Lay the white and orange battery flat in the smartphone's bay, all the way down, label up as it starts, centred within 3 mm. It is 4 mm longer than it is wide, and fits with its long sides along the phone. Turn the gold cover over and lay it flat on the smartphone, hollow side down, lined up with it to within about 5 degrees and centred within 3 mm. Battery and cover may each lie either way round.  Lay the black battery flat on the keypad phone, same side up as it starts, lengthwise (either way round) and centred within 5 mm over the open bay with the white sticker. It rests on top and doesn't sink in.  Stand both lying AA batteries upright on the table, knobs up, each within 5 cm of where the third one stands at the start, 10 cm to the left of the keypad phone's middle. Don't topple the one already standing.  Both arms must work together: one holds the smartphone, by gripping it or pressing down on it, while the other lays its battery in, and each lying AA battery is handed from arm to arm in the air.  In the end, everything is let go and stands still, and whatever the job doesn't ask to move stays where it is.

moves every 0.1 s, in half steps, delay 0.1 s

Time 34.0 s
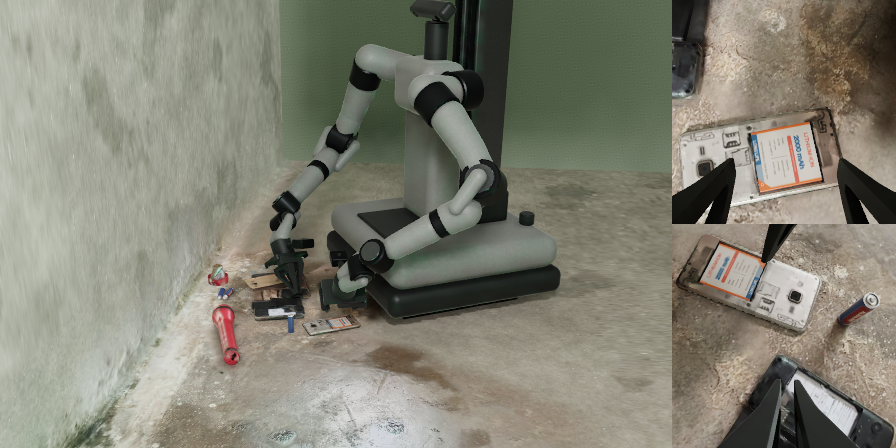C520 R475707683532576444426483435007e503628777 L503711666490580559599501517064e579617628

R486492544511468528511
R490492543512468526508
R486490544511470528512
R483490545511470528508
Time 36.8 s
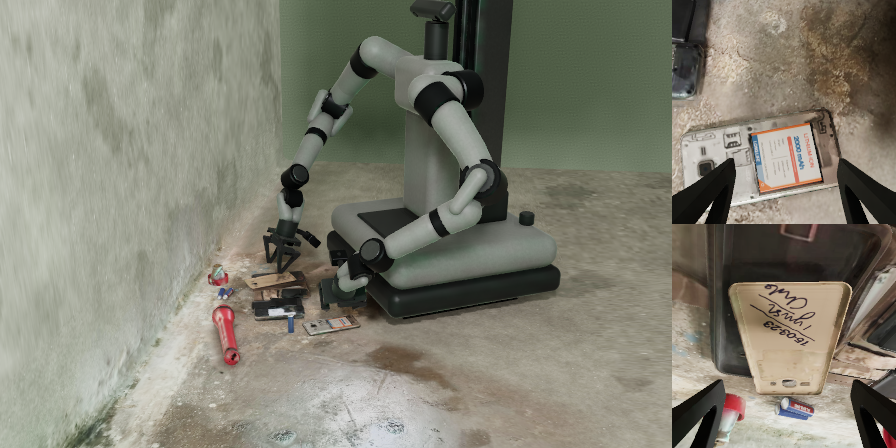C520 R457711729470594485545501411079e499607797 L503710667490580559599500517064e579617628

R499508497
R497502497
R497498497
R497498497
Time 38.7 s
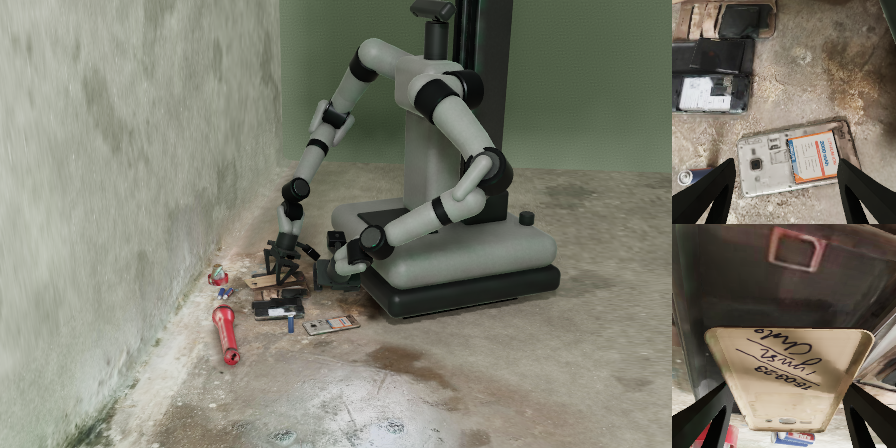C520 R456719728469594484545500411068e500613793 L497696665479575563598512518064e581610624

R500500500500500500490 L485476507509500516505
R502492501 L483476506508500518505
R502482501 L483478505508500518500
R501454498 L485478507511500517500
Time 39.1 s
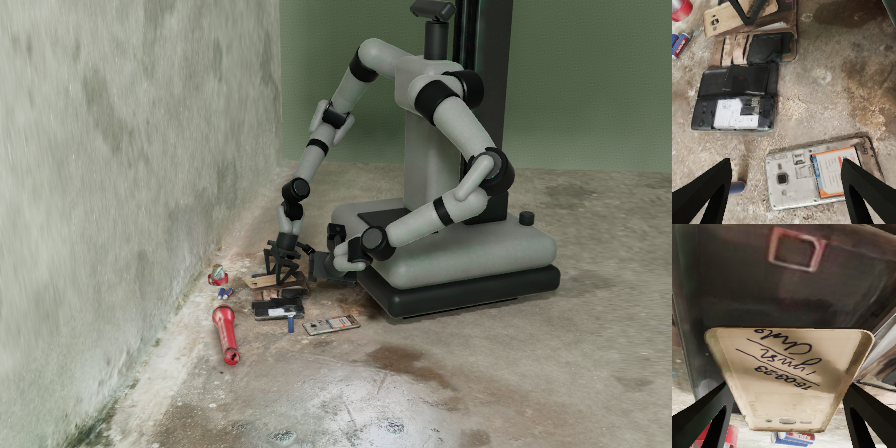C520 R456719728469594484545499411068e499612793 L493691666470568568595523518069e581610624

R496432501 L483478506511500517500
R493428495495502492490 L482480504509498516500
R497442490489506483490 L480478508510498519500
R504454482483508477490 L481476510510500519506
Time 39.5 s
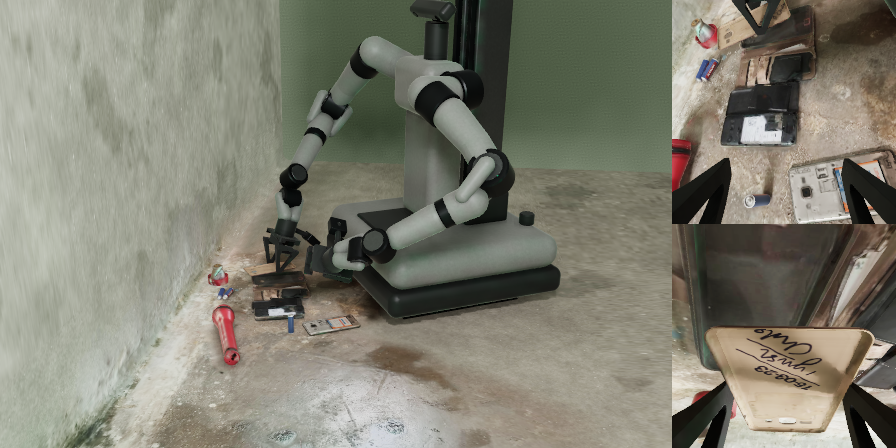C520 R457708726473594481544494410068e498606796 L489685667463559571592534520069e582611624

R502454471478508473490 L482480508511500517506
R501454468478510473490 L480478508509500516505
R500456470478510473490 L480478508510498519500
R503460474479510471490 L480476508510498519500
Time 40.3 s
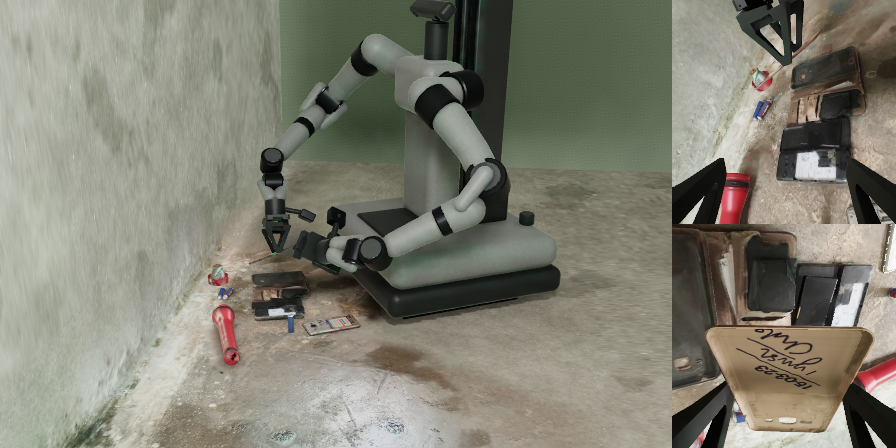C520 R460693715507589455519454413068e495603796 L482675670451539578581553525076e581617627

R505458468477510470490 L483480506510500519505
R503458467477510470490 L481480506508498518505
R502456465478510473490 L479478510509500516500
R502456465478510473490 L480478508511500517500
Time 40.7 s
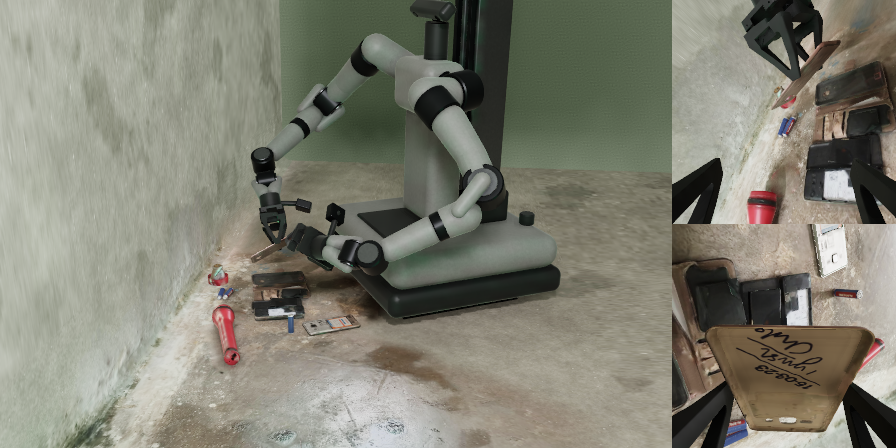C520 R462686709520578441501439421068e494604794 L478670671446528580574561529081e579621630

R504456465476510472490 L480478508510500519500
R503456467476510472490 L478474507508500520500
R505456468477508470490 L478476509508500518500
R505458468477508470490 L479480511508500514500
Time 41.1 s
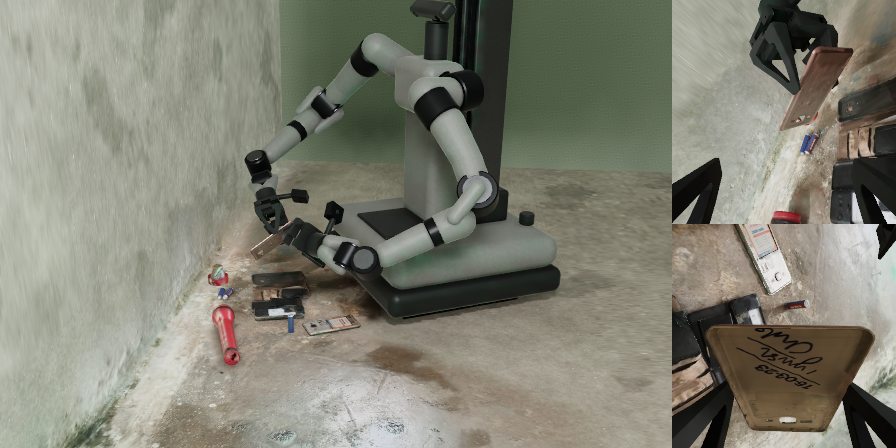C520 R463678703530562428482429432068e493606791 L474665672444516581567567533081e577625633

R503460467479510471490 L477484515506498513500
R506458466479510471490 L477492521504500508500
R509462469479508471490 L478496526
R512468473480506473490 L480502527
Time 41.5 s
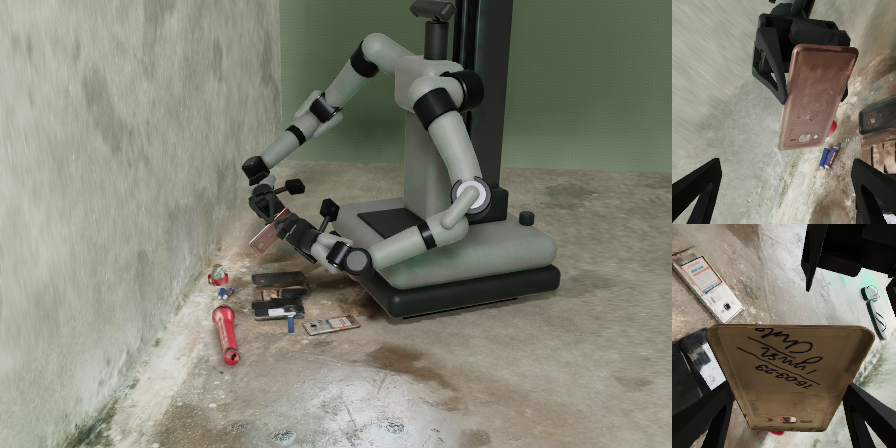C520 R462668696534542416462424447068e493608787 L470662675442509581562570536081e574629636

R515478478486504476490 L481504527
R515484482490504481490 L487504525
R510490489493502489490e506512500 L492504516
R507492492495500492490 L497504508
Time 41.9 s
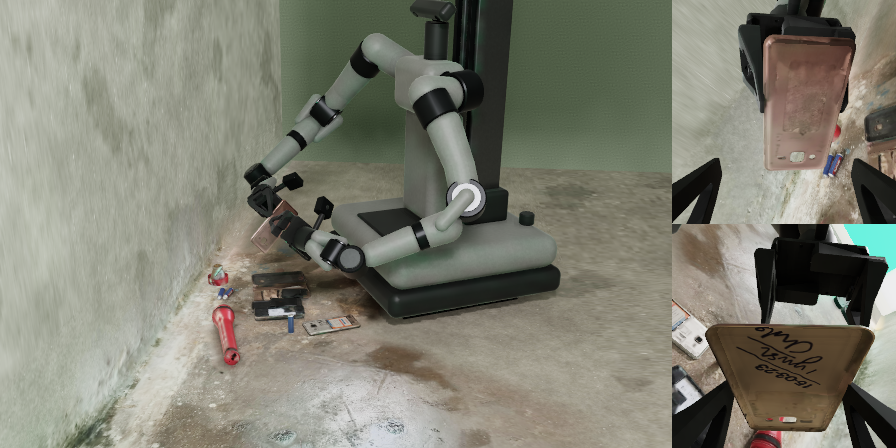C520 R464664692535528410448426457068e493610785 L467662679442508581561570536081e572630638

R510490491493500489490 L499502504
R507482488493502491490 L499504504
R506488489495502492490 L501504504
R508492490495500490490 L501504504
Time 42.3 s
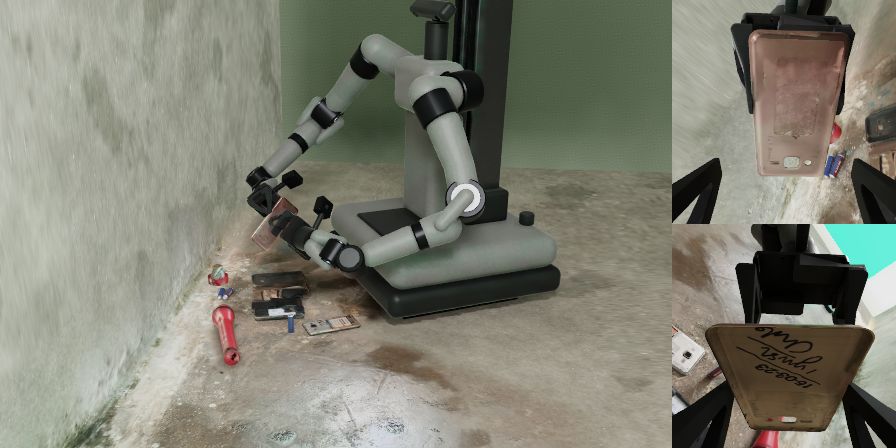C520 R464661690534522408443427462068e493611785 L467662679442508581561570536081e572630638

R508490490493500489490 L501504503
R509494493496500494490 L501504503
R510500497
R508504501
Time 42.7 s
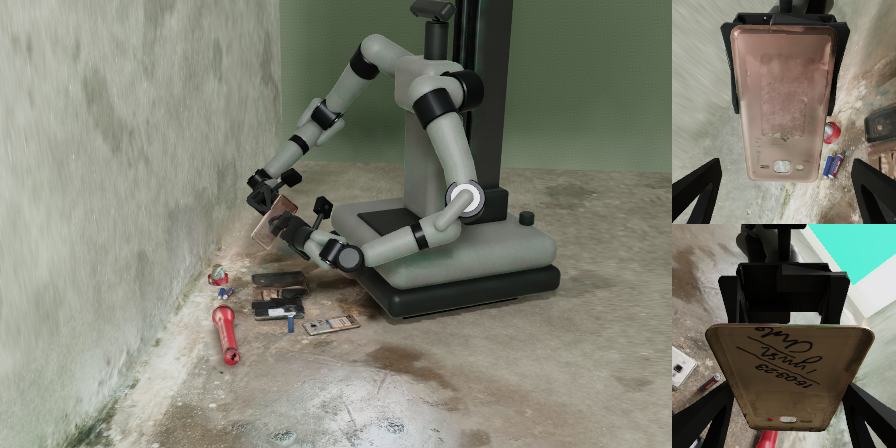C520 R464659689533517407439429465068e493612784 L467663680443509581561570536081e571631638

R509500499
R507500498
R507498498
R504500499
R504498499
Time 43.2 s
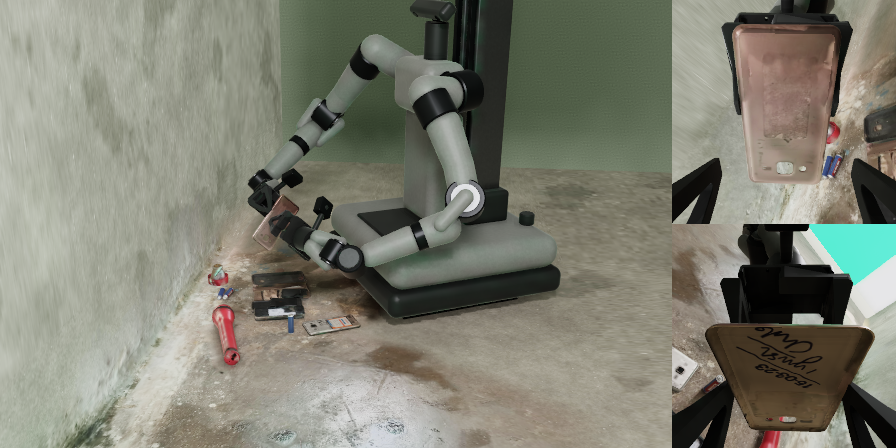C520 R465659689534516407439429465068e494612784 L467663680443509582562570536081e571631638

hold
hold
hold
hold
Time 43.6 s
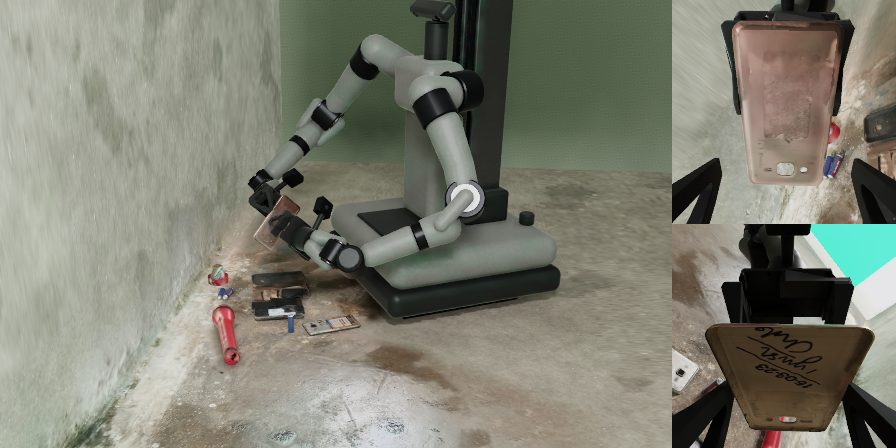C520 R465659688534516407439429465068e494612784 L467663680443509582562570536081e571631639

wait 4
L491500512
L484502522499502502500
L475502533
L470500536499504502500
L476496530
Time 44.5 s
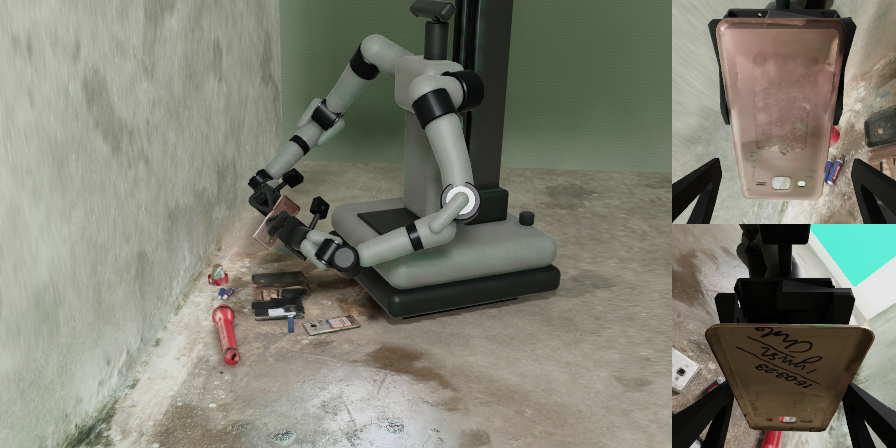C520 R465659689534516407439429465068e494612785 L464664684444509582562570534081e569633641

L483496517
L490496505
L496496501
L496498499500498500476
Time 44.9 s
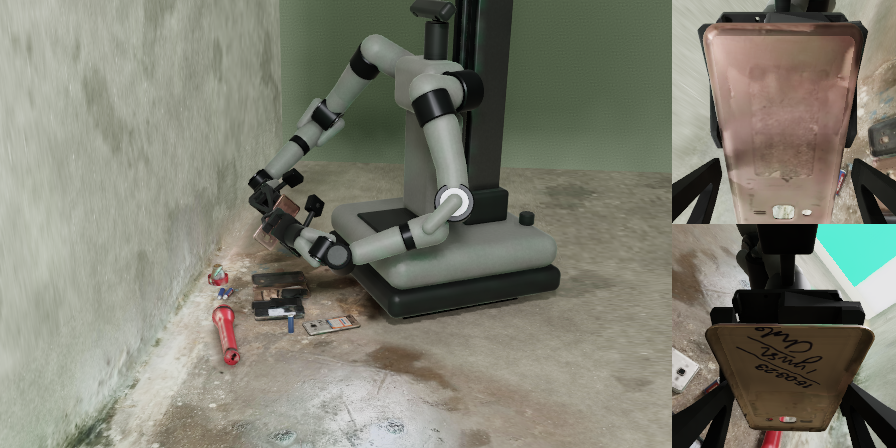C520 R465659689534516407439429465068e494612785 L461664688445509583562571534081e566634643

L497498497500498500476
L499498497500500500487
L499498497500500500491
L498498499500500500491
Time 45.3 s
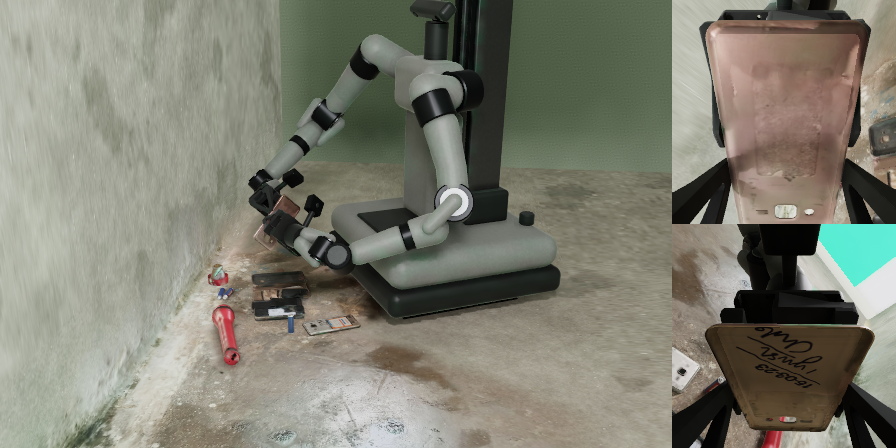C520 R465659689534517408439429465068e494612785 L461664688445509583562571534068e566634643

L500498500500500500491
R501500498500500500515
R500500500500500500515
R498500499500500500511
hold
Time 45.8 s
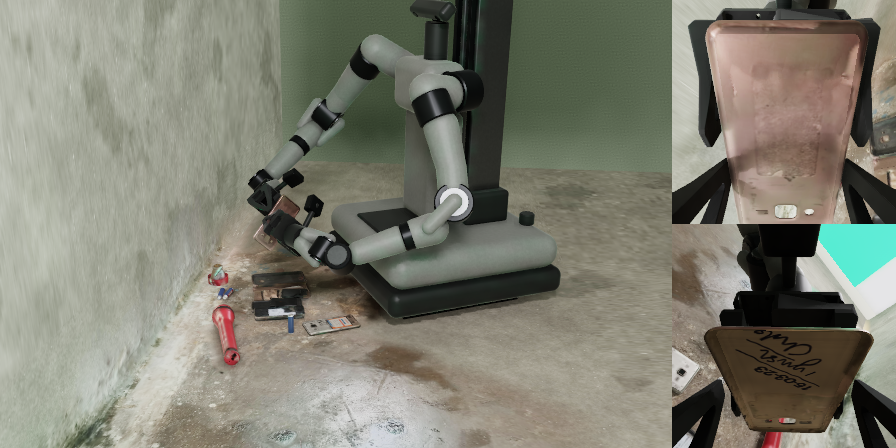C520 R465659689534516408439429465080e494612785 L461664688445509583562570534068e566634643

R496500511
R492498521
R482492544 L503504497496502501490
R472492564 L506508496492504499490
R476498555 L506506496492504499490
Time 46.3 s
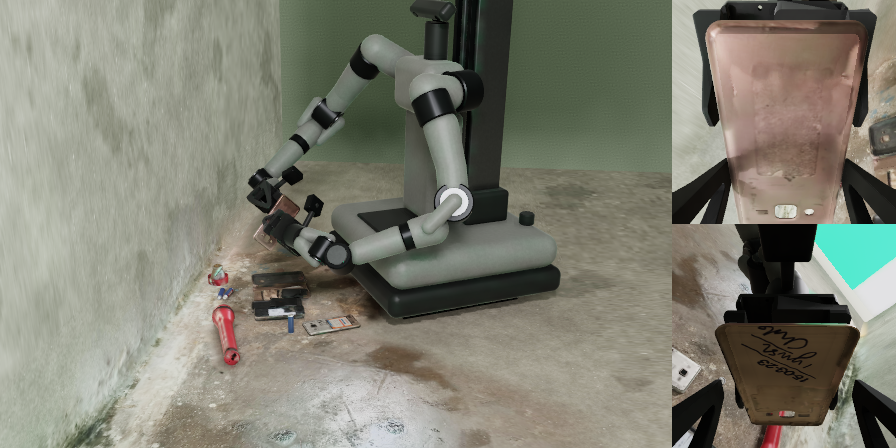C520 R464658693535515407438429465081e494611786 L461664688445510583562571533068e566633643

R474510542511508498500 L514516492483508500490
R472518536519514494500 L521526489475514499490
R469530531527520491500 L527530484467518498490
R470536523529524491500 L526530482465518498490
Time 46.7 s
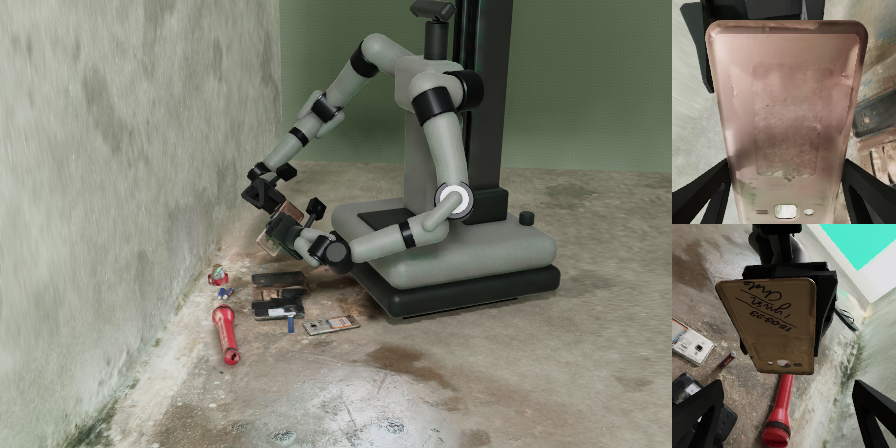C520 R459661701529523407434435464081e494607790 L464668686451521584565573519068e566631640

R471534515527524491500 L528532481465520498490
R471532515527524491500 L528532482467520498490
R469532516529526491492 L528530482467520498490
R471532515527526491492 L530532481465518498490
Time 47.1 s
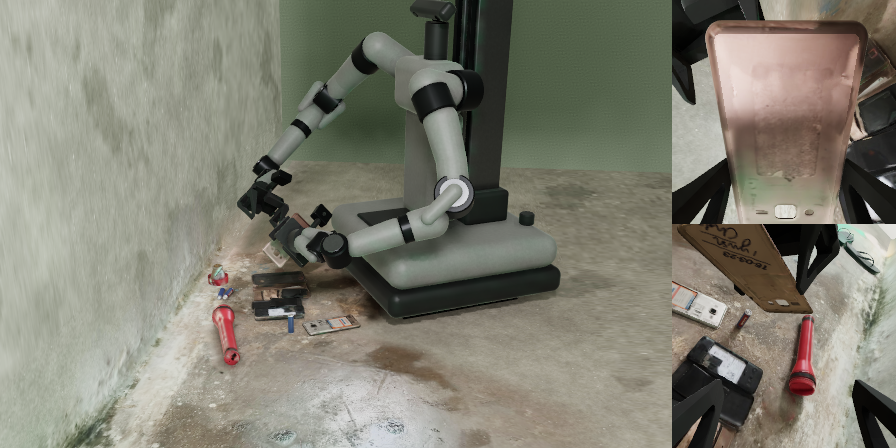C520 R454669705515540410423448463079e494601795 L469675683462542582567574493068e565627636

R471530515527526491488 L530530483465520498490
R471532515527526491493 L528532481465518498490
R472532513527524491489 L527532480467518498490
R470532512527524491493 L528530481467518498490
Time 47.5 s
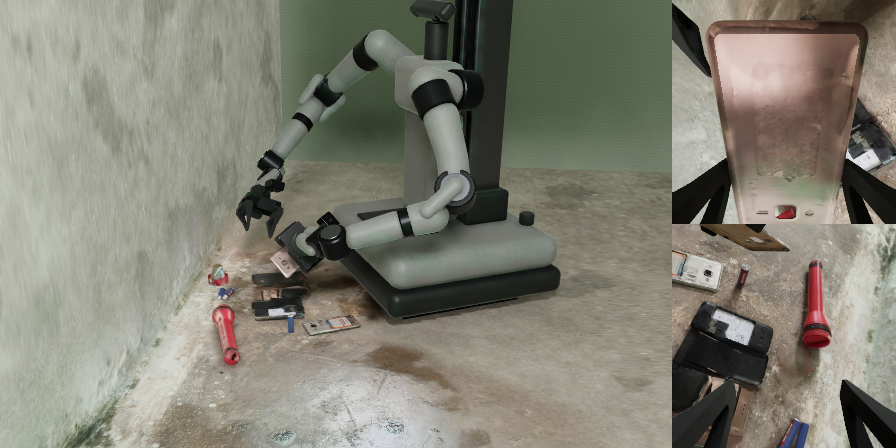C520 R449677708503557418414460469064e494596796 L474681679473562574566568468068e565624633

R472532511527524491489 L528530481465520498490
R475530510527524491494 L526530482465520498490
R477530504527524491490 L525530479465518498490
R476530502527524491493e492510482 L527530480467518498490
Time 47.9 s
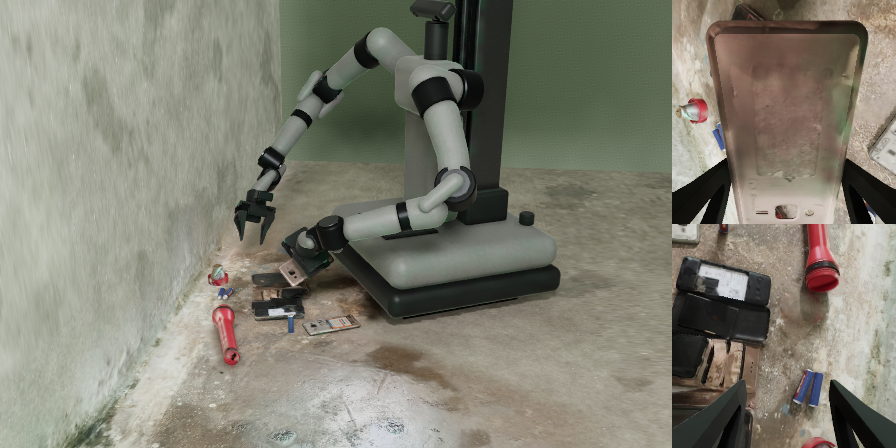C520 R443684712495572430407471477051e493594796 L479687676482577562562557447068e565621632

R476530502525522490489e489514477 L527530478467518498490
R476532502526522488493 L527532478465518498490
R479536505526524486489 L525530479465518498490
R474534507528524489493 L525530479467518498490
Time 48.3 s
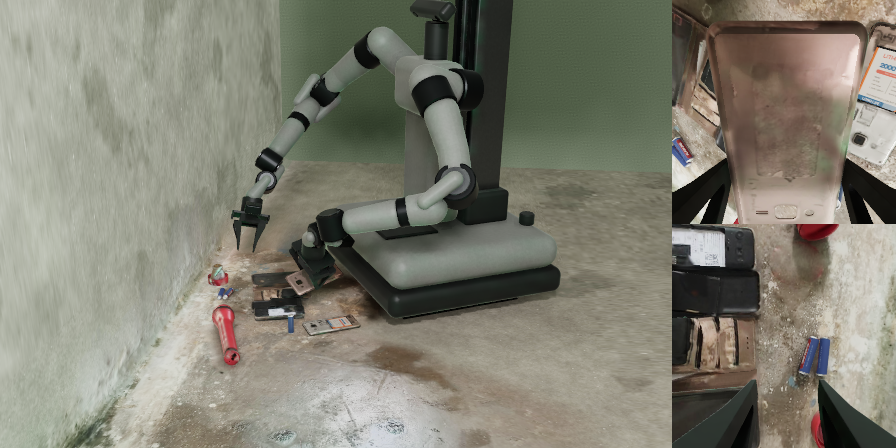C520 R438692714489586450402482491036e491596790 L485694672491591541554539425068e565620631

R476534508528524489490 L525528479467518498490
R473532505526524488494 L525528479465518498490
R471530502525524490493 L525528479465518498490
R473532503525524490500 L523528479467516498490
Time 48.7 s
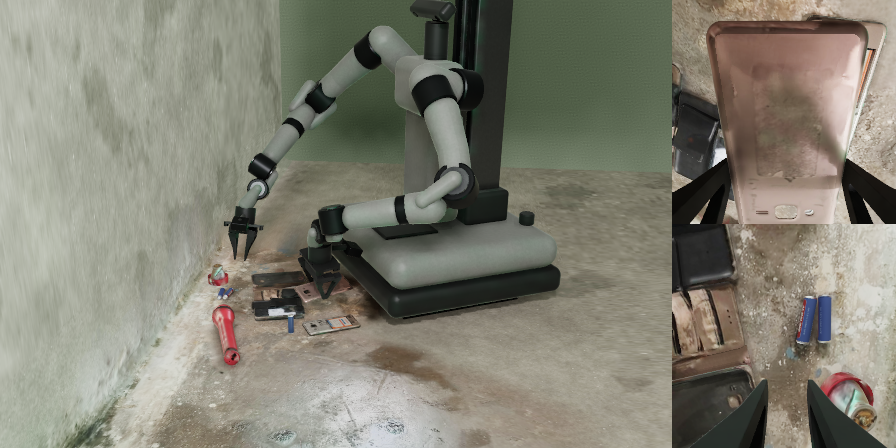C520 R434700718489594468401489503024e488599782 L490699669497598522545521413068e565620631

R479536499523522489500 L518536485475514499490
R484536496518516492500 L512542491481510499490
R494526493510510495500 L506532500490506498490
R505528493504504495500 L511532506
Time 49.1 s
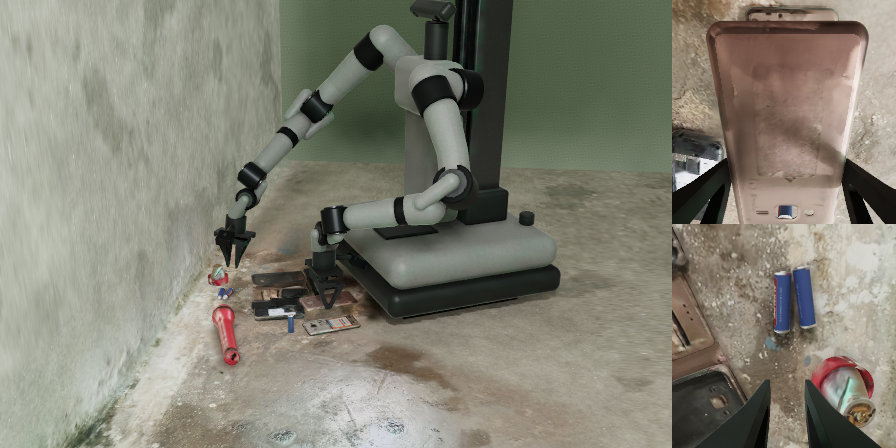C520 R428707719490599487402493518021e486604768 L493706664498600501536502407068e565621632

R504528499 L506528502
R504526501 L503528503
R503522497 L504524508
R504518495 L502518507
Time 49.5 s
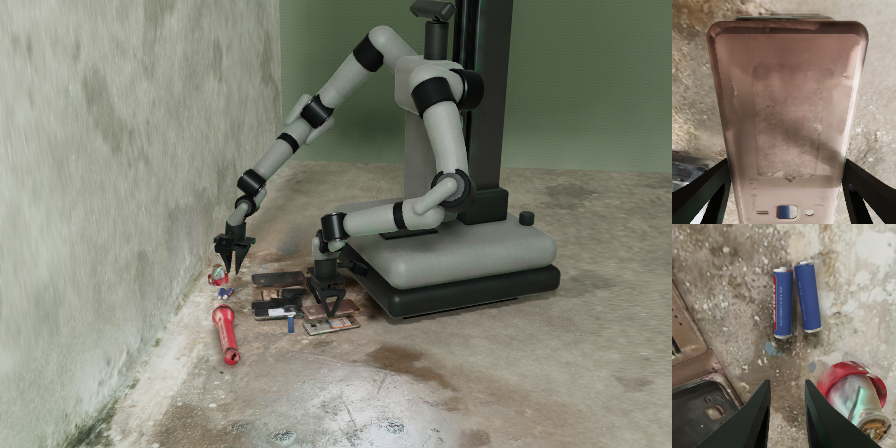C520 R428711720491599489402493519021e486606764 L494712664499600499536499407068e564624634

R504516495 L502516507
R503516497 L501516504
R503516497 L501518504
R505514498 L501516504
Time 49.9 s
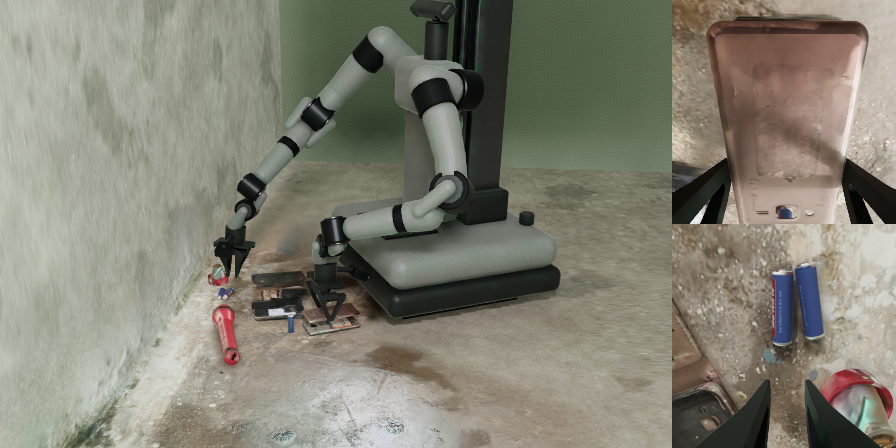C520 R428714720491599489402493519021e487607762 L494714664499600499535500407068e564625636

R506510496 L501508504
R504506499 L502502505
R503502499 L501502504
L501502503e506510507
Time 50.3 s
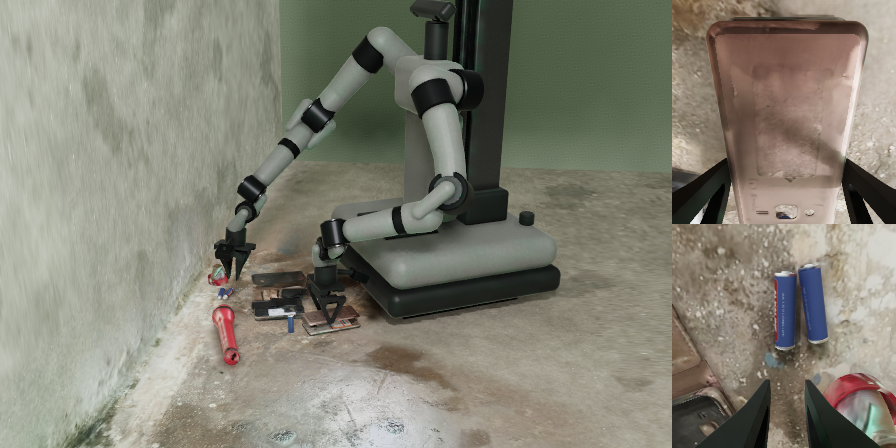C520 R428715720491599489402493519021e487608761 L494716664499600499536500407068e563626637

L501502504
L503502503
L502500505
hold
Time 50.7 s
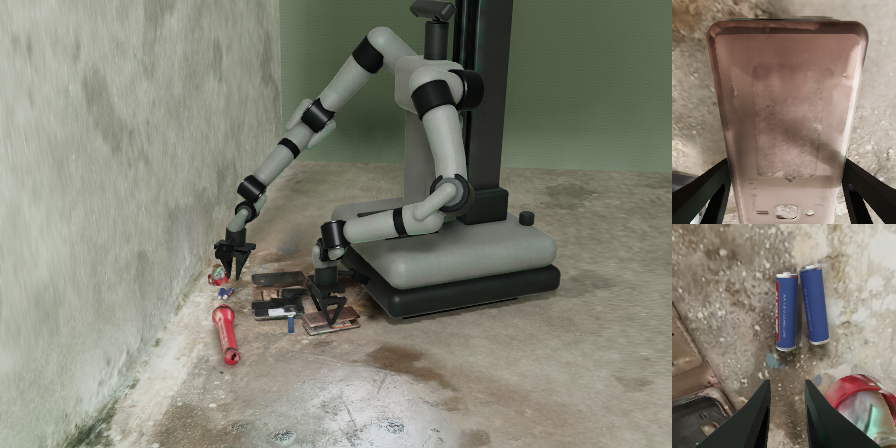C520 R429715719492599488402494519021e487608761 L494716664500600500536500407068e564627637

hold
hold
hold
hold
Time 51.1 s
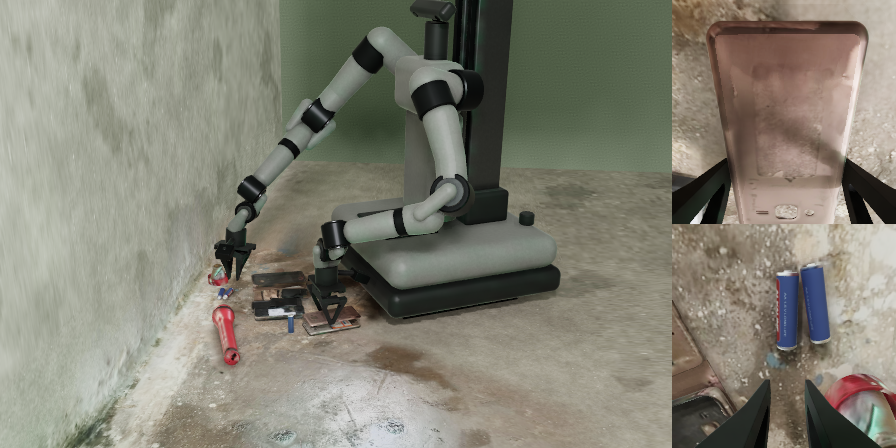C520 R429715720492599488402494519021e487608760 L495716665500600500536500407068e564627637

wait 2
R501510498500502500500 L498506499
R499520496 L497512501500502500490
R504518495 L499510502
R508516490 L502512501
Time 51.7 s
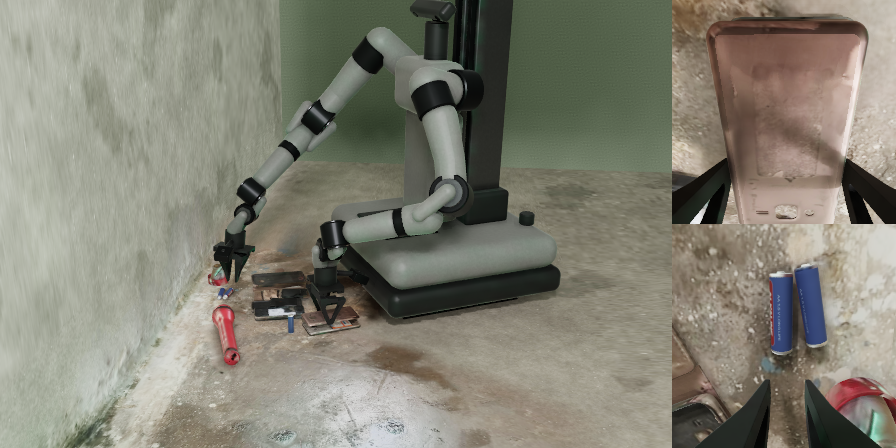C520 R428717719491599488402494520021e488609758 L494717665499600500534500406068e564627638

R502512490 L503512499
R498512493 L503512499
R503514492499502497500 L502510501
R504512495 L500508500
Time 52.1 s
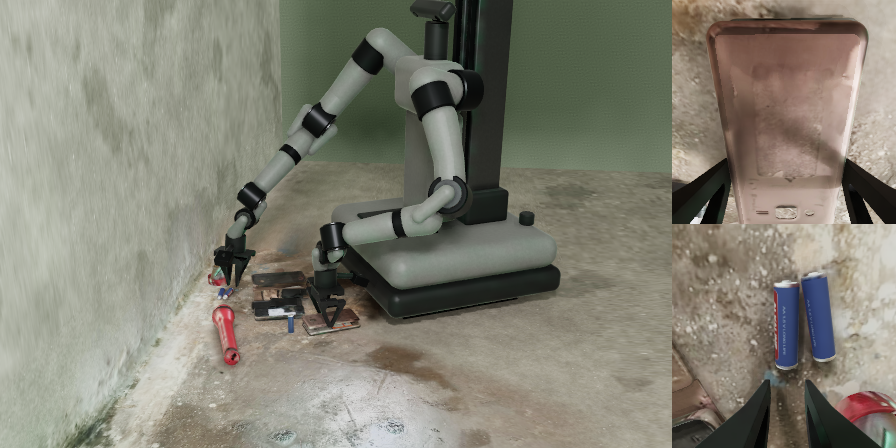C520 R428719718491599488402494520021e488611755 L494718665499600500534500406068e563628639

R503508491 L503510499
R500508487 L503512499
R500504489 L503510499
R503502492 L502504501
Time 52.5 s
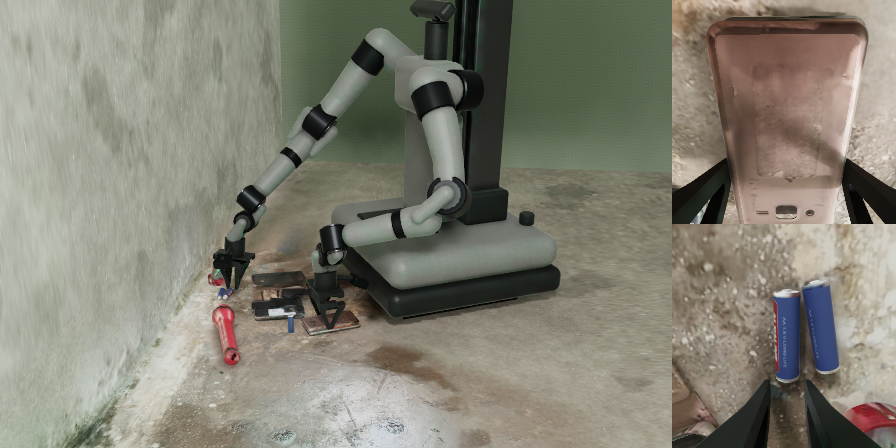C520 R428721717492599488402495521021e489611752 L494720665499600500534500406068e563629639

hold
hold
hold
L501502498500500500514
R501500498502498501500 L501502498500500500514
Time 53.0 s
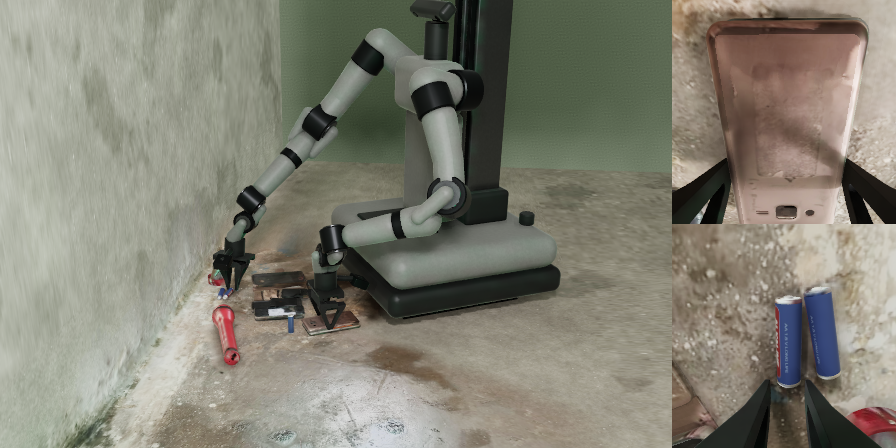C520 R428721717492599488402495521021e489612751 L494720665499600500534501406069e563629639

R500500494 L501502498500500500511
R502502488
R499502485 L501508498
R497502484 L501512498
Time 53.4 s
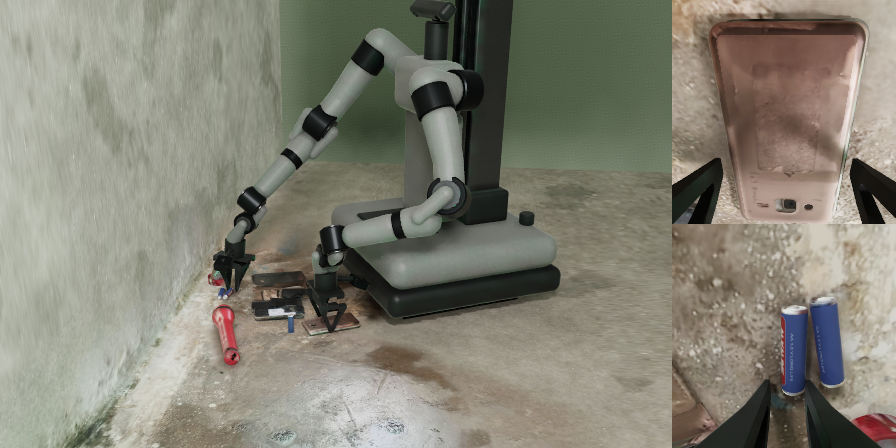C520 R428722715492599489402495520021e489612749 L494721665499600500534501406080e563629640

R498500482 L500508500500500500480
R502502484 L499502504500500500480
R501502492 L499500504500500500489
L499500504500500500492
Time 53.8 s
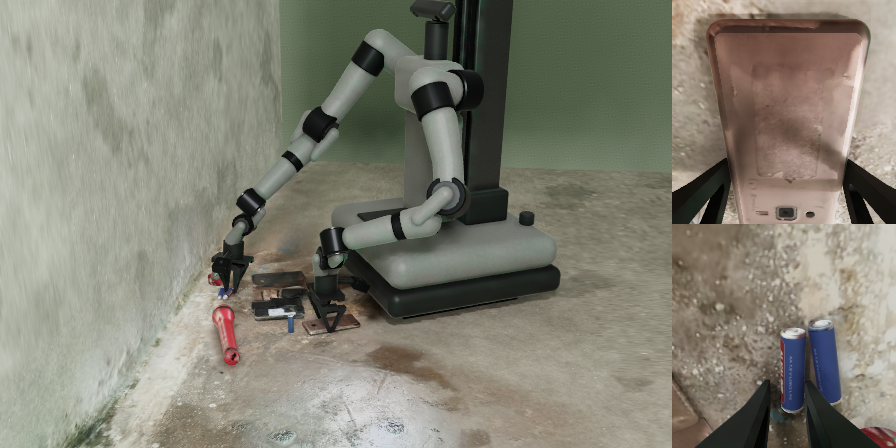C520 R428721712492599488402494520021e489612746 L494722665499600500534500406068e563629640

R501502503500500500485 L499500504500500500492
R501500503500500500485 L499500504500500500492
R499500504499500502494 L499500502500500500514
R497498503499500502495 L500500500500500500514
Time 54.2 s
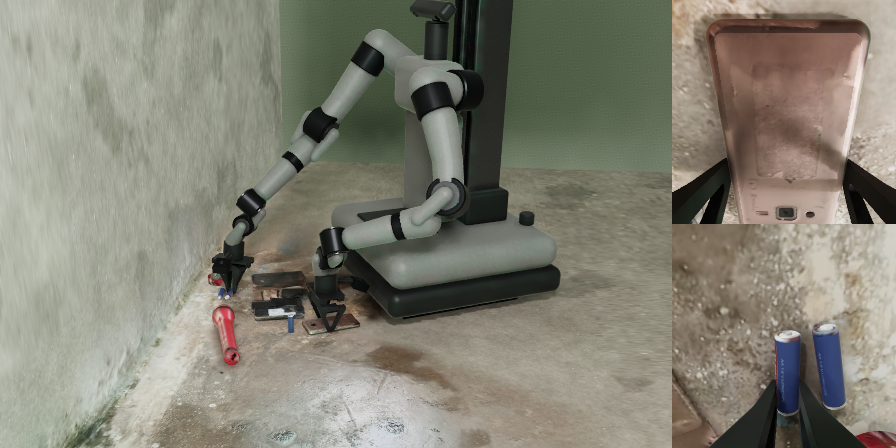C520 R428722711493599488402495520013e489612746 L494722665499600500534501406069e563629640

R494498504501500503494 L500500500500500500511
R497500503
R499490504 L500486500
R498480506 L500472500
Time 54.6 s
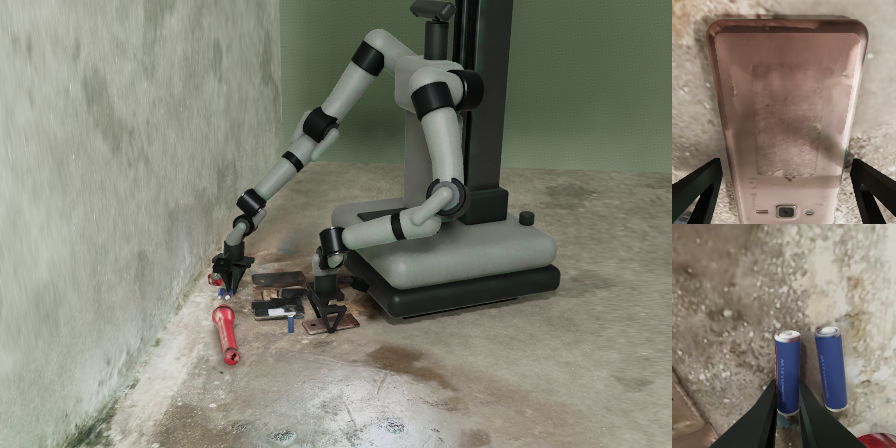C520 R429722711492599488402495520013e489612747 L494722665499600500534501406081e563629640

R495458507 L489446500506498502500
R488438504 L486432493512494502500
R496432488491494501490 L469428486520490503500
R508438479483488500490 L461434486526486505500
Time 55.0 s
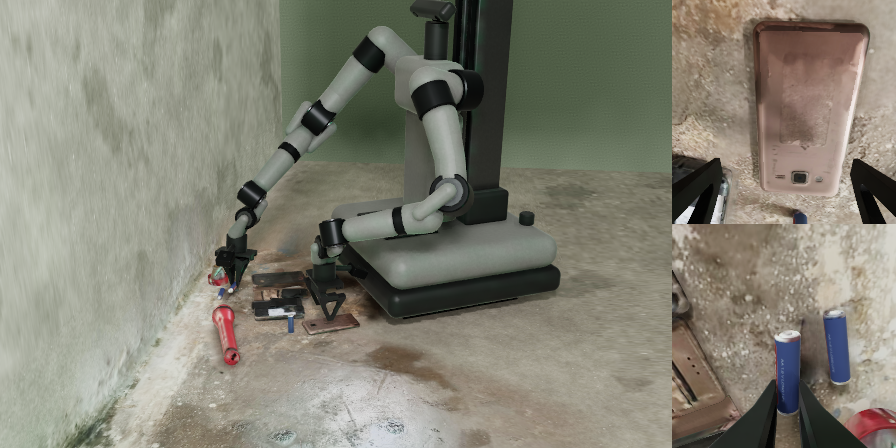C520 R430715711494599487402496519013e487608753 L492712667499600508537508408081e564626637

R526450475477482498490 L460438494530484505491
R536460471475478497490 L465442496531486503491
R542460462471478498490 L464442493531486503485
R544456456470478495490 L460438494532484505491
